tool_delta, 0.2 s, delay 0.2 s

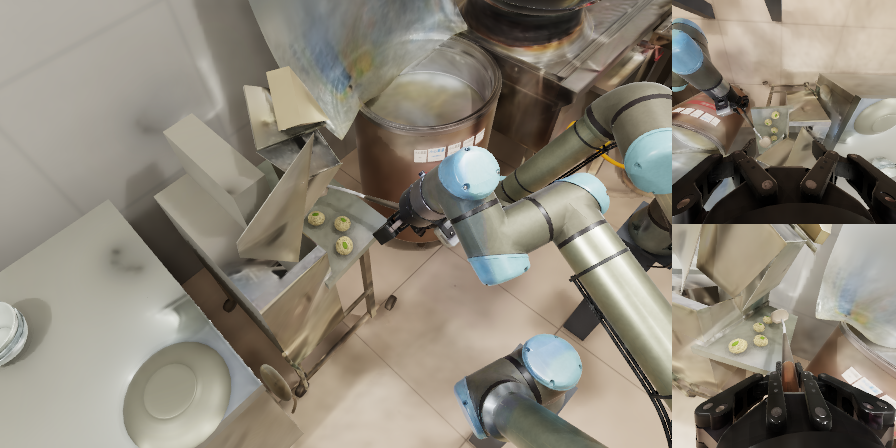R 82 1083 777, -62 53 58, 52 -28 81, 25. L 28 777 533, -34 87 36, -72 0 -69, 88. Camera 1899, -10 82 56, 99 12 0

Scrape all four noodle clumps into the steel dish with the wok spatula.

R533559472515497455476
